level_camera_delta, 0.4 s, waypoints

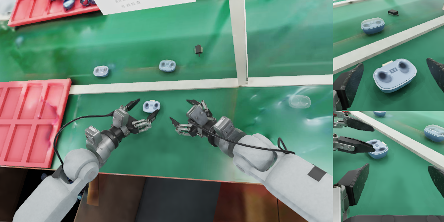R -177 798 389, -67 35 66, 70 0 71, 79. L -287 810 426, 55 37 75, 81 0 -59, 80. Camera 846, -24 87 43, 96 27 0

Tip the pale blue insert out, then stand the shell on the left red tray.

R500500500500500500501 L504521506500500500499
